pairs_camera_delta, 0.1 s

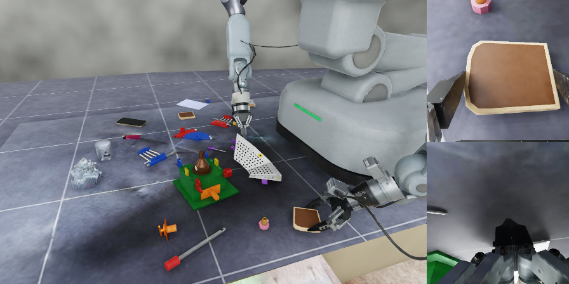R 132 -9 1154, 6 100 -3, 99 -6 11, 0. L 273 223 774, -75 49 44, 20 -47 86, 86. Camera 584, 0 -88 -48

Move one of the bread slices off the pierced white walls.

R: position x=+0 y=+0 z=+0 rotation rx=+0.0 ry=-0.1 rz=+0.0 | L: position x=+1 y=+9 z=+1 rotation rx=-0.1 ry=-0.3 rz=-0.3 grip=-42
